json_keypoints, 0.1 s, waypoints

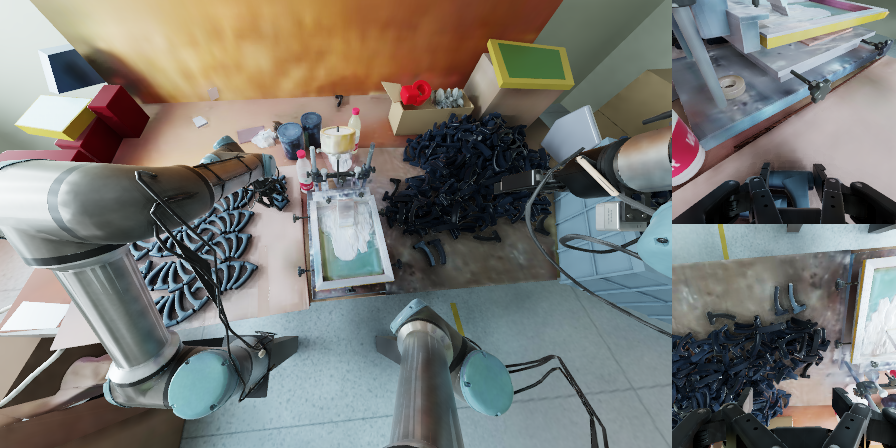R 374 -368 411, 46 1 -89, -1 100 1, 88. L 575 251 28, -37 -57 -73, -85 53 1, 51. Camera 109 30 747, 46 -1 -89, 0 -100 1
{"right": {"points": [319.1, -368.9, 517.7, 374.4, -421.4, 410.6, 373.1, -313.9, 411.1]}, "left": {"points": [619.2, 320.0, 115.9, 545.2, 269.7, 28.4, 605.4, 232.3, 27.7]}}

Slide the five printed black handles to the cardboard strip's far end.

{"left": {"points": [620.2, 321.0, 115.5, 550.9, 267.7, 27.9, 602.4, 235.8, 27.5]}}
